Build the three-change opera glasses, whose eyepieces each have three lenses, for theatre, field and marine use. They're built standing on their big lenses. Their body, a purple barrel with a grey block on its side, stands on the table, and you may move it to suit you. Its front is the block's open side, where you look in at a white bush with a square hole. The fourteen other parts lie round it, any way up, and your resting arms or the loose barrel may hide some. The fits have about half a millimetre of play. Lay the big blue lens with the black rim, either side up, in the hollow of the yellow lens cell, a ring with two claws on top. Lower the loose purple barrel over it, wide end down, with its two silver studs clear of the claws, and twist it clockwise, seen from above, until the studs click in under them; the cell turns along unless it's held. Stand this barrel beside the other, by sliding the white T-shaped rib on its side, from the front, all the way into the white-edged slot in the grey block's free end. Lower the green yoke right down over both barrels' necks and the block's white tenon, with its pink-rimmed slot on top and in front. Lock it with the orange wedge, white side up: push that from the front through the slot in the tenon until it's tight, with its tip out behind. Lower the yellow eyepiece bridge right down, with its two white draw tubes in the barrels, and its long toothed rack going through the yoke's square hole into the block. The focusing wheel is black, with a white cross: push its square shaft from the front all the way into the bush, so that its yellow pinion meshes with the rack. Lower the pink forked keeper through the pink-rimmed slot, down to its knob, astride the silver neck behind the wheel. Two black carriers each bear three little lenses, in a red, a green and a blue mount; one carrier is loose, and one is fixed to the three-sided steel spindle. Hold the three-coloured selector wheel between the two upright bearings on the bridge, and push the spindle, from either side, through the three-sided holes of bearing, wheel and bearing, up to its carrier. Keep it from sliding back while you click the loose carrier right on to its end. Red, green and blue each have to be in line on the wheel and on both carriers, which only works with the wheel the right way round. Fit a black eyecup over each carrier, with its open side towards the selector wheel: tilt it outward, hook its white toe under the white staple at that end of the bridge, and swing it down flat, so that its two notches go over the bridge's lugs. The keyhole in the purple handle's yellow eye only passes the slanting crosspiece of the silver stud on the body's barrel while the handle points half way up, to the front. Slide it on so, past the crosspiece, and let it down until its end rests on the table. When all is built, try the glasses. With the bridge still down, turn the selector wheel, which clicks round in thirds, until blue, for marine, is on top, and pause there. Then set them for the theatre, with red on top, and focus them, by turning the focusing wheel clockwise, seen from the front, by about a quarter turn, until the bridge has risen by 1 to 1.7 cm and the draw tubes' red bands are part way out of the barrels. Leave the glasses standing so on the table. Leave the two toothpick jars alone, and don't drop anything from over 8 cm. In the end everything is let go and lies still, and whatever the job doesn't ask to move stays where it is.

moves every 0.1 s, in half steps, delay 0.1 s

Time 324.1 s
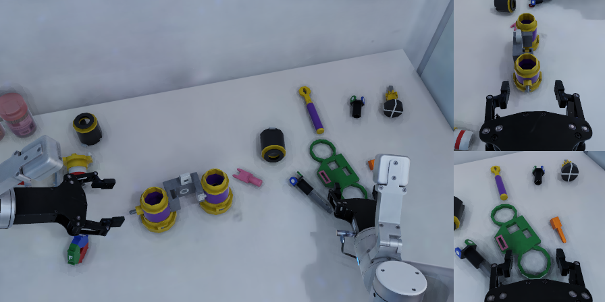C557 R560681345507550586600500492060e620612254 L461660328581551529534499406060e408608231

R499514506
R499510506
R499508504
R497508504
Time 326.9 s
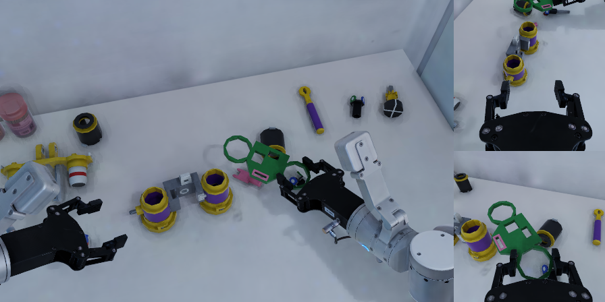C557 R527664344440537571577501564048e625604253 L463648314567553552563498422060e392603205

R443474503503466496490 L502498498
R443476503501464494490
R441470504501464496490
R443470507503464496490
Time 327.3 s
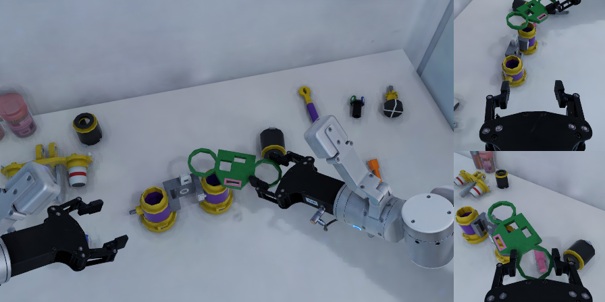C557 R515660343424539552557499582048e620604258 L464648314567553552562498422060e392603205

R441474504499464492490
R443478505497468492490
R461480507499482496490
R469492506499484496490
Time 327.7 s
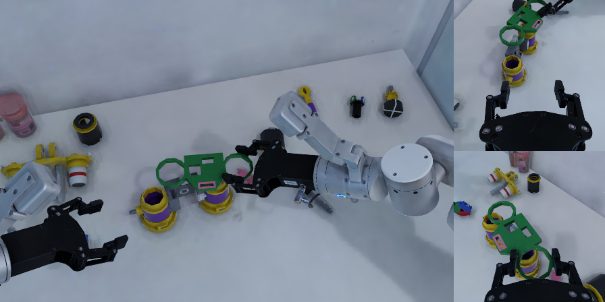C557 R504656343416544533536499593048e612602266 L464647314567553552562498422060e392603205

R470500500497480494490
R467496502497484494490
R473496503499486496490
R486496502500492498490
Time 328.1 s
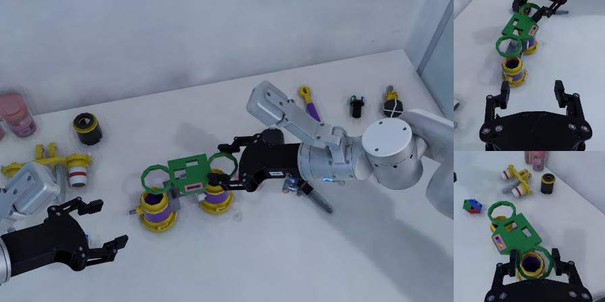C557 R499656342415548522525500597048e607602270 L464647314567553552562498422060e392603205

R494504503500496498490
R494510501498494498490
R494514501498492498490
R494512501500494498490e485512506
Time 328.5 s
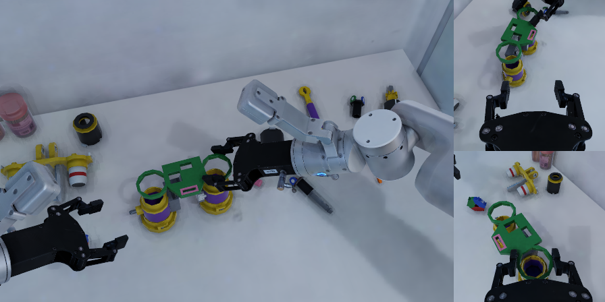C557 R497658342415550518521500598048e603602272 L464647314567553552562498422060e392603205

R494512501500494498490e485512504
R494510499
R498504502
hold
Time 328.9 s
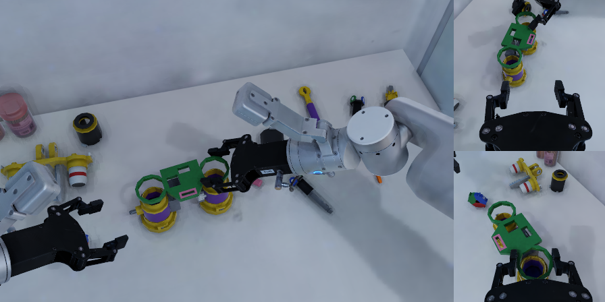C557 R496660343415550516519500598048e602604272 L464647314567553552562498422060e392603205

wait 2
R500504498
R502510498
R502510498
R502510500
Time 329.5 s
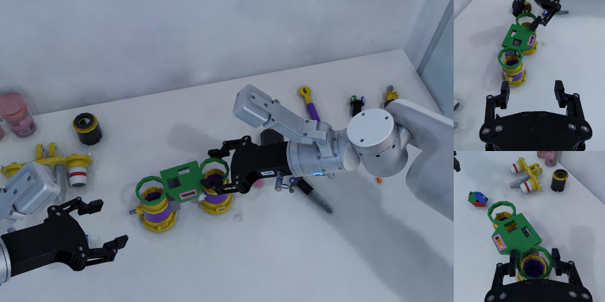C557 R497661342415550516518500598048e601604272 L464647314567553552562498422060e392603205

R500508500
R500508500
R500512500
R500516498
